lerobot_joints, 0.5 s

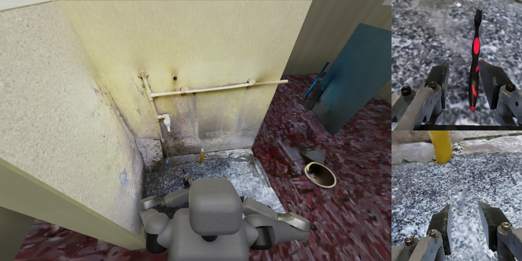R joints -49 31 -24 129 70 -17 53, 438 -143 205, 77 17 -61, 21 -98 -1, 32. L joints 26 -66 48 -88 -81 -14 -81, 523 135 52, 67 32 -67, 48 -87 6, 32. Camera -127 62 1368, 70 -2 -72, -1 -100 1
{"right_j1.pos": -49.0, "right_j2.pos": 31.4, "right_j3.pos": -23.5, "right_j4.pos": 129.2, "right_j5.pos": 70.3, "right_j6.pos": -16.9, "right_j7.pos": 53.0, "right_grip.pos": 36, "left_j1.pos": 26.2, "left_j2.pos": -66.4, "left_j3.pos": 48.2, "left_j4.pos": -87.9, "left_j5.pos": -80.6, "left_j6.pos": -13.6, "left_j7.pos": -81.2, "left_grip.pos": 36}

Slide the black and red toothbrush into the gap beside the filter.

{"right_j1.pos": -54.4, "right_j2.pos": 12.7, "right_j3.pos": -16.8, "right_j4.pos": 136.9, "right_j5.pos": 77.6, "right_j6.pos": -6.9, "right_j7.pos": 48.9, "right_grip.pos": 36, "left_j1.pos": 29.4, "left_j2.pos": -68.0, "left_j3.pos": 49.8, "left_j4.pos": -89.7, "left_j5.pos": -76.1, "left_j6.pos": -9.2, "left_j7.pos": -82.7, "left_grip.pos": 36}
